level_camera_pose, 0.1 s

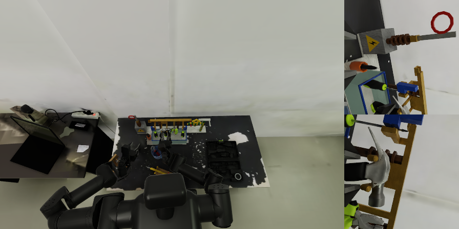R -54 1144 447, -5 3 100, 97 -22 6, 37. L -259 1100 333, 21 50 84, 97 0 -24, 45. Camera 1300, 0 89 47, 100 0 0
R486786362495503600597478506037 L435775333521550584597500476045

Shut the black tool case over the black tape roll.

R486786361495503600597478506038 L435775333521550584597500476046
